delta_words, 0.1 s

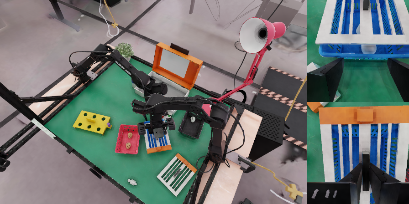R 17 839 361, 3 98 -19, -98 0 -18, 8. L -1 874 459, 13 69 -72, -98 0 -18, 60. Camera 914, 0 83 55, 100 0 0

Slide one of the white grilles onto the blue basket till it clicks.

R left 2 away 8 tipaway 0 close 8 L away 1 tipaway 0 open 1
